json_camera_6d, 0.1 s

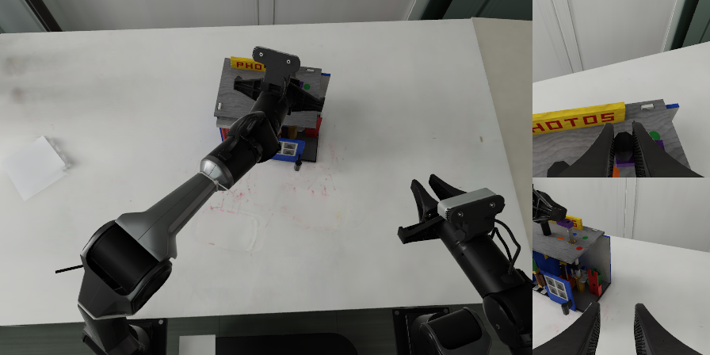R 258 14 693, -28 -70 66, 95 -28 12, 25. L 40 -192 823, 25 -59 77, 96 27 -10, 13. Camera 957, 1 -35 -94
{"right": {"position": [0.258, 0.014, 0.693], "rotation": [-0.102, -0.661, -0.743, 0.953, -0.278, 0.117], "gripper": 0.025}, "left": {"position": [0.040, -0.192, 0.823], "rotation": [0.146, -0.758, -0.636, 0.958, 0.269, -0.100], "gripper": 0.013}}

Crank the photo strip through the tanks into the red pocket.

{"right": {"position": [0.258, 0.014, 0.693], "rotation": [-0.102, -0.661, -0.743, 0.953, -0.278, 0.117], "gripper": 0.025}, "left": {"position": [0.040, -0.188, 0.823], "rotation": [0.156, -0.749, -0.643, 0.955, 0.282, -0.097], "gripper": 0.000}}
